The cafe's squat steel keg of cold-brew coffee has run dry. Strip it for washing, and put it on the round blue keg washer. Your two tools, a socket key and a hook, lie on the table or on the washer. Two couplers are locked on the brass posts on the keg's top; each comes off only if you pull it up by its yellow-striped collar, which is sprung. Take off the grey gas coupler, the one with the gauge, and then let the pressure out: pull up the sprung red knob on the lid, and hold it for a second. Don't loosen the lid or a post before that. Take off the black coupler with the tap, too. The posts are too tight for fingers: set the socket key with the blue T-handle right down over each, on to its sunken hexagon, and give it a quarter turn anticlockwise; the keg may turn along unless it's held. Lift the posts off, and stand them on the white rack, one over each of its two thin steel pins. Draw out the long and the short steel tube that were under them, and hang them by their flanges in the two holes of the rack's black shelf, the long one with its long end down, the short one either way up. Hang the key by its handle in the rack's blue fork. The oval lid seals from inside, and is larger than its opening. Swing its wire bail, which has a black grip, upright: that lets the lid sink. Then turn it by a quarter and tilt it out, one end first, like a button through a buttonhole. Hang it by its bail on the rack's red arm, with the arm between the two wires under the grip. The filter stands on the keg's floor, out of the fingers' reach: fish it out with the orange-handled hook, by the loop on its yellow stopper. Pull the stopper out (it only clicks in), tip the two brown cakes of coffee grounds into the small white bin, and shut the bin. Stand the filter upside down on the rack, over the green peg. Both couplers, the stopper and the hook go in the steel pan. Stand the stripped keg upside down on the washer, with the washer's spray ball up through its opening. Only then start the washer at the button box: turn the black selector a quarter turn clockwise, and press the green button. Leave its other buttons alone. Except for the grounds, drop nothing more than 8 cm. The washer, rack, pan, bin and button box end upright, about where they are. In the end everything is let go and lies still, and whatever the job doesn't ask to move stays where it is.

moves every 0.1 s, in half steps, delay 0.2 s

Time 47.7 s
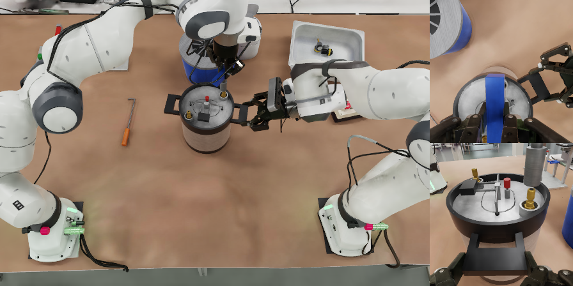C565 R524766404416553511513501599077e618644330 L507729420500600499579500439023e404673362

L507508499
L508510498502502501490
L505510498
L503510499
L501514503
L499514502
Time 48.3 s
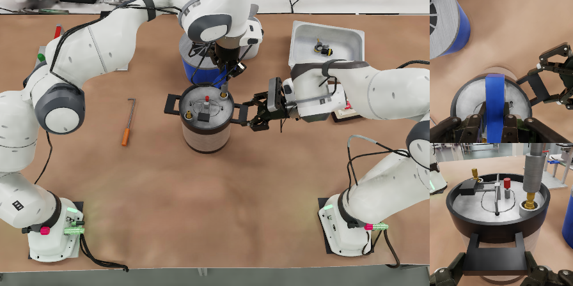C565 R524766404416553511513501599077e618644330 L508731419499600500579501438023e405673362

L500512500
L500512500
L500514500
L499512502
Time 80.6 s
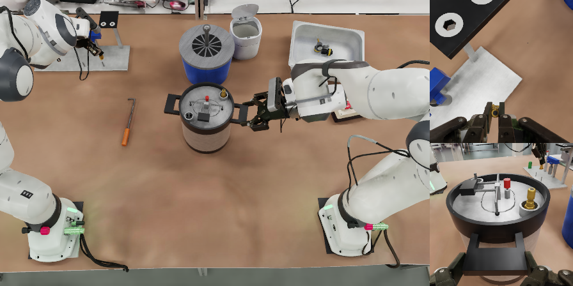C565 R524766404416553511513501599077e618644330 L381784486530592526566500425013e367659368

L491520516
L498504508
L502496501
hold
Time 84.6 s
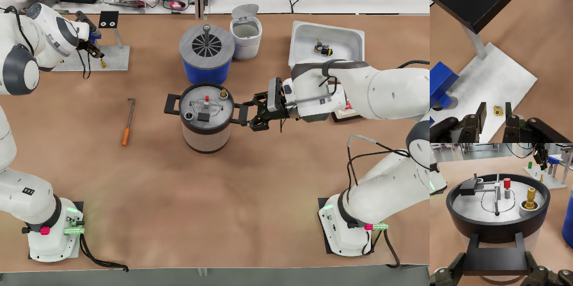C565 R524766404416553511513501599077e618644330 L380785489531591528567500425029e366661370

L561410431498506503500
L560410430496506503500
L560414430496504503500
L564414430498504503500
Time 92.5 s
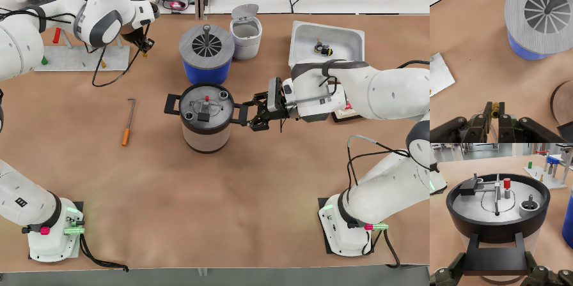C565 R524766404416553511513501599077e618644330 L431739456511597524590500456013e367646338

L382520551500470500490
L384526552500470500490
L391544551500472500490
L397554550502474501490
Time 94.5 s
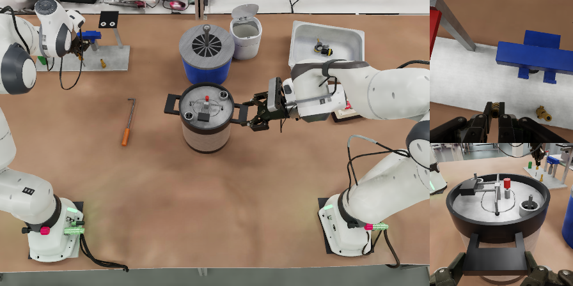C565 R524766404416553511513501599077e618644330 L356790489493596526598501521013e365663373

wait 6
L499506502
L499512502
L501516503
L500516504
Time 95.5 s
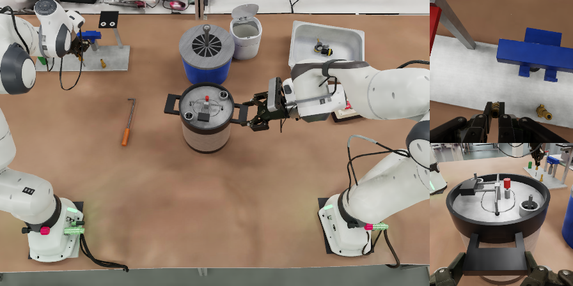C565 R524766404416553511513501599077e618644330 L356791488494597525598501521013e365663373

L500514504
L498514503
L500512504
L500512504
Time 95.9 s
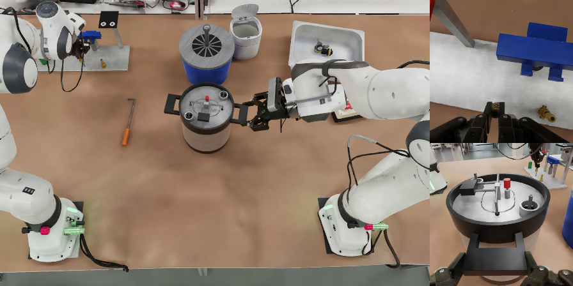C565 R524766404416553511513501599077e618644330 L356794488494596526598501521013e365665375

L500514504
L501516503
L501514503
L501512503
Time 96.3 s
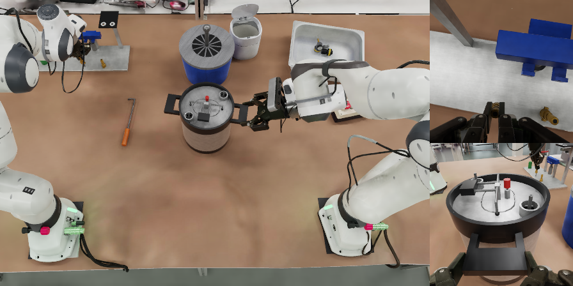C565 R524766404416553511513501599077e618644330 L356797488494596526598501521013e365666376

L501514503
L501518503
L501516503
L501512503
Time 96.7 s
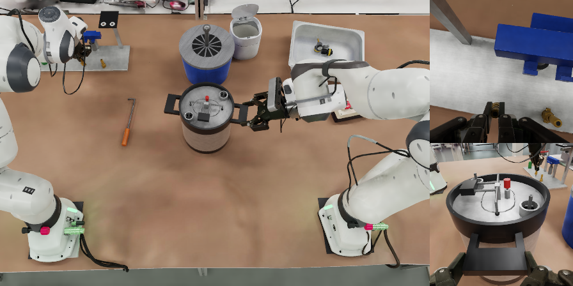C565 R524766404416553511513501599077e618644330 L356799488494596526598501521013e365667377

L499512502
L499516502
L501516503
L501508503
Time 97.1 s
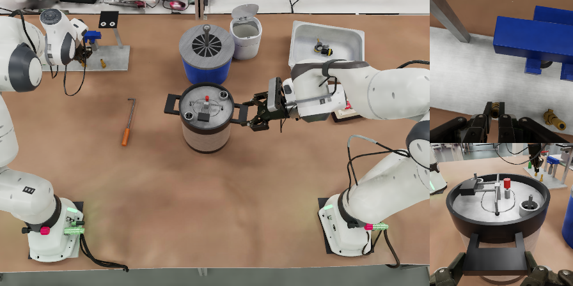C565 R524766404416553511513501599077e618644330 L356802488494596526598501521013e365668378

L499504502
L499504502
L499504502
L500504500
L500500500
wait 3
L500500500500500500516
L500500500500500500516
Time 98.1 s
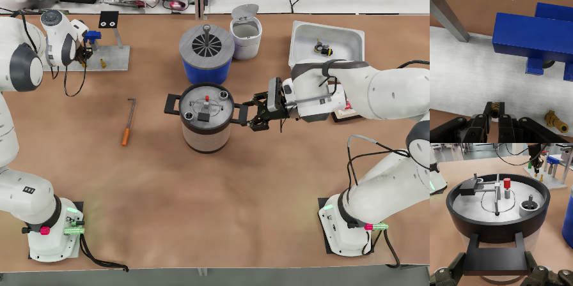C565 R524766404416553511513501599077e618644330 L356802489494596526598500521013e365669379

L500500500500500500516
L500498500500500500507
hold
hold
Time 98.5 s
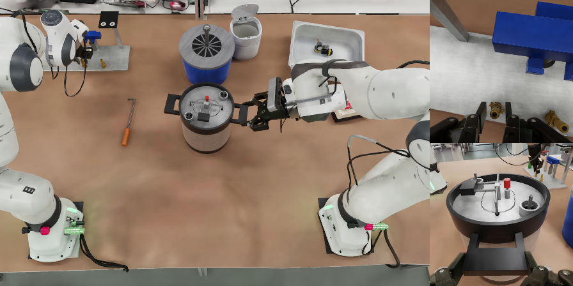C565 R524766404416553511513501599077e618644330 L356802489494596526598501521029e365668378

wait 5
L500468500
L500436500
L508410491500502500500
L517414482499504502500
L555440455500516500500
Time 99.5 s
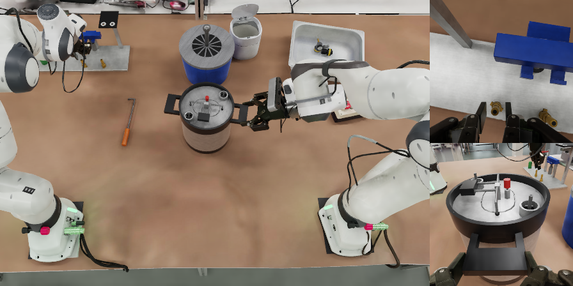C565 R524766404416553511513501599077e618644330 L357790489495596526598500521029e365663373

L584456435498528499500
L603468418498532499500
L598466422498532499500
L600468423499532497500
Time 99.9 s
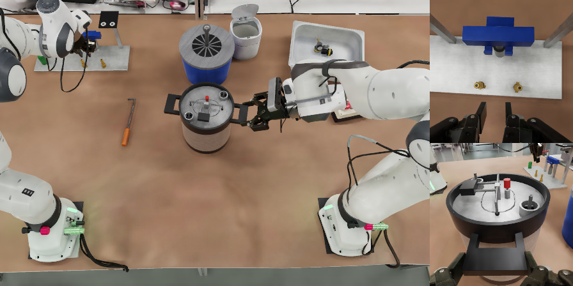C565 R524766404416553511513501599077e618644330 L373779477500597525600500503029e364654360

L599468420499530497500
L599466420498532499500
L601466421498532499500
L599466425498532499500
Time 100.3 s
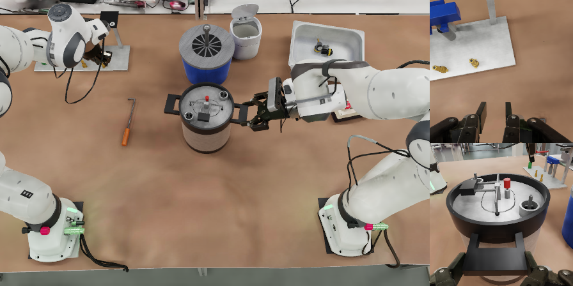C565 R524766404416553511513501599077e618644330 L395772460507597524597499478029e364648347

L600468423500532500500
L601468421500532500500
L601466421498532499500
L600468423498532499500
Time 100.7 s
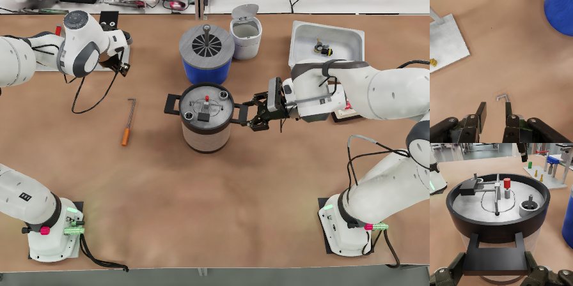C565 R524766404416553511513501599077e618644330 L417765444512597521589499454029e364645336

L601466426500532500500
L602468424500532500500
L600466423500532500500
L601466426500532500500
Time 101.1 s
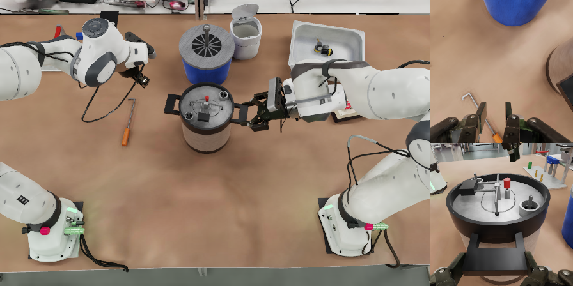C565 R524766404416553511513501599077e618644330 L442757425518597516572499431029e364644328

L602466424500532500500
L600468428500532500500
L595468432499532502500
L583474441499526502500
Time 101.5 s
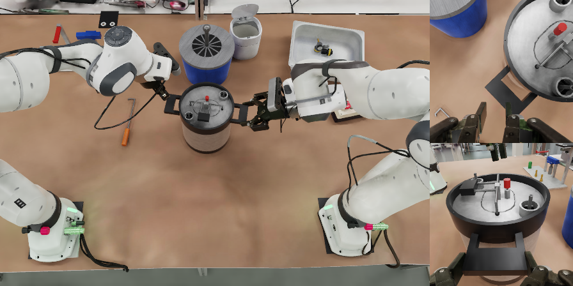C565 R524766404416553511513501599077e618644330 L461750411521597513555499417029e366643325

L573478451500522500500
L554484466500516500500
L541488472500512500500
L522494489500506500500
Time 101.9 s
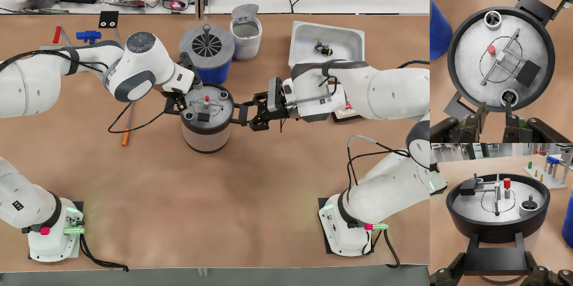C565 R524766404416553511513501599077e618644330 L476745399522597509540500408029e368644326

L507500499
L498502503
hold
hold
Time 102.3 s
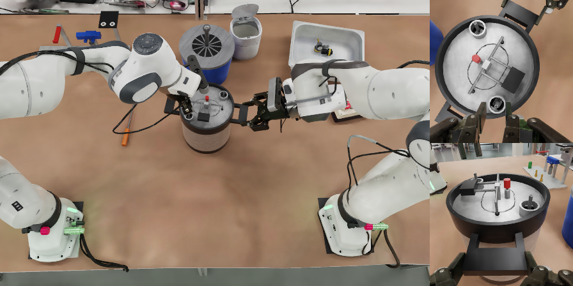C565 R524766404416553511513501599077e618644330 L479745398522597509537500407029e370644326

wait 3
L499518502
L499534502
L501546503
L502542501
L502532501
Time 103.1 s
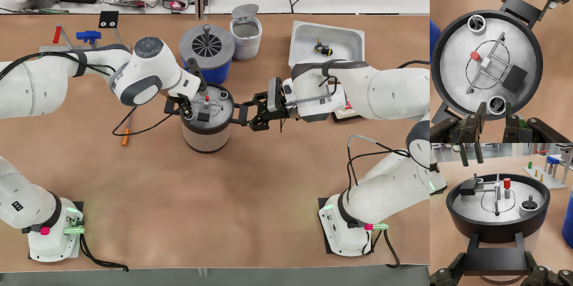C565 R524766404416553511513501599077e618644330 L479751398522597508537499407029e371644328

L501526498
L502514501
L500504500
L502498501500500500472
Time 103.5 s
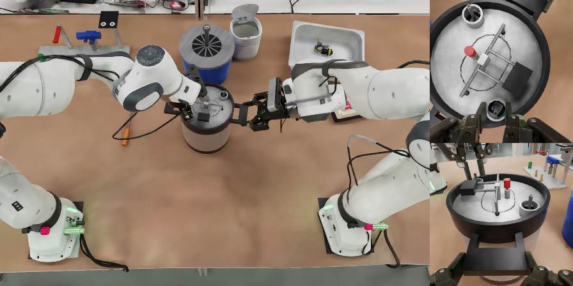C565 R524766404416553511513501599077e618644330 L479756398522597508537499407029e373645330

L500498500500500500472
L500498500500500500475
L500498500500500500485
L500498500500500500494
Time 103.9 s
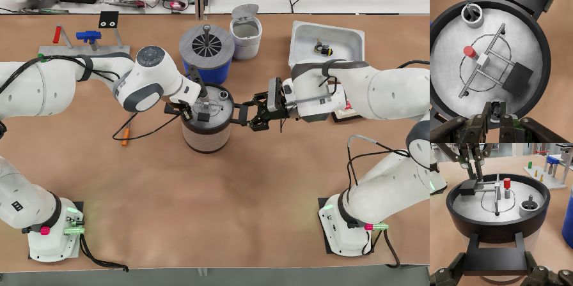C565 R524766404416553511513501599077e618644330 L479756398522597508537500407007e373645330

L500498500500500500494
L500498500500500500494
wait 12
L500488500
L500476500
L498450499
L498436499
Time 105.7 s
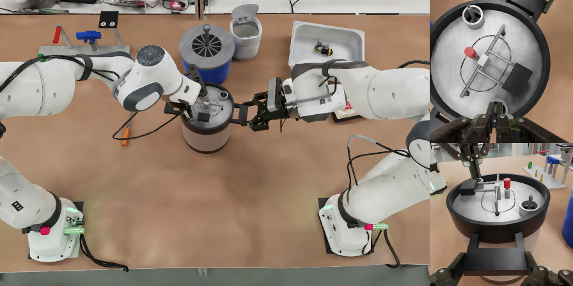C565 R524766404416553511513501599077e618644330 L479754398522597509537500407007e372645329

L500422500
L500418500
L500418500
L500418500
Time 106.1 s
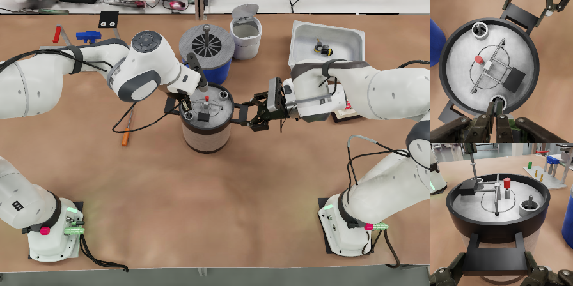C565 R524766404416553511513501599077e618644330 L479736398522597509538500407007e368644324

L500418500
L500418500
L500418500
L500418500
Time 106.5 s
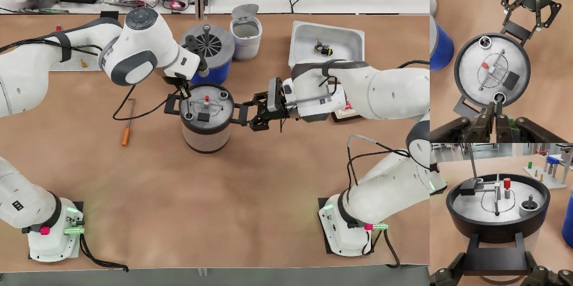C565 R524766404416553511513501599077e618644330 L479720398522597509537500407007e366643322

L502418501
L499416502
L492430527499496502494
L483442555499490502494
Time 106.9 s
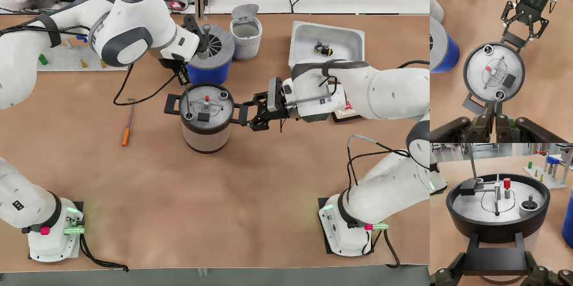C565 R524766404416553511513501599077e618644330 L479702397523597509537500407007e366643322

L475464598498482499494
L468476619497476498494
L456484629497476498494
L453484625497476498494
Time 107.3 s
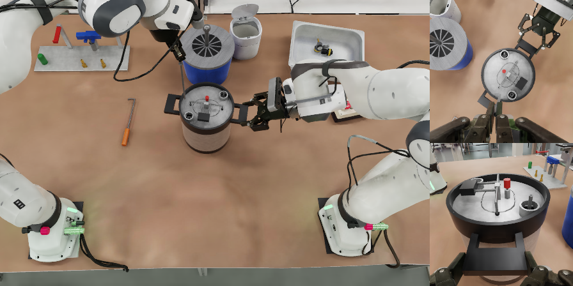C565 R524766404416553511513501599077e618644330 L473693415522597510549498413007e368644328

L447488619499476497494
L440494620500476500494
L435500617500476500494
L431502615500476500494
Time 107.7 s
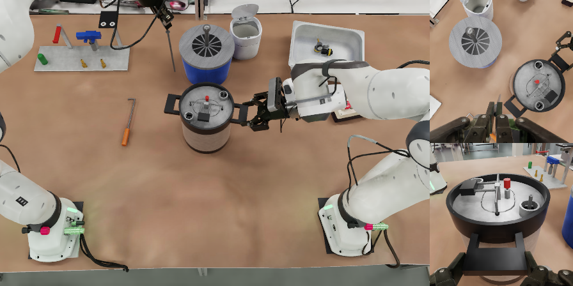C565 R524766404416553511513501599077e618644330 L461691441522597513564496424007e372647339

L423504608500476500494
L418506605499476502494
L414510601499476502494
L410514599501476503494
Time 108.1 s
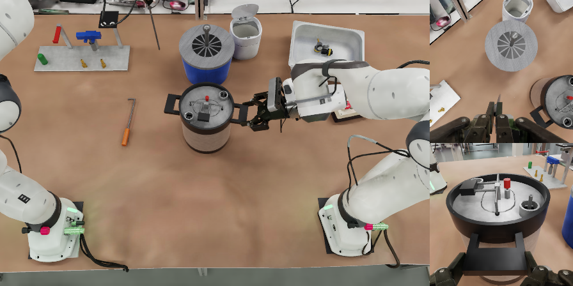C565 R524766404416553511513501599077e618644330 L444691464519597517578496437007e373650350

L405518591501476503494
L403518588501476503494
L402522581501478503494
L402524576501478503494
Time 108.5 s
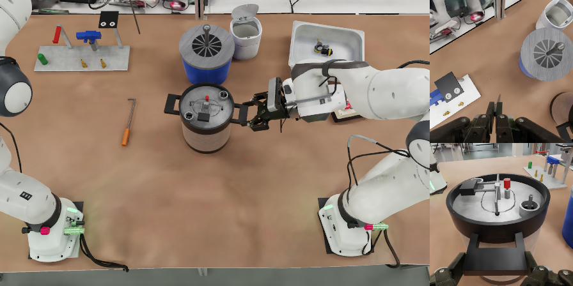C565 R524766404416553511513501599077e618644330 L423695484514597520588497453007e372655360

L415522562500482504494
L427520553503484504494
L449514538501488503494
L460510530501492503494
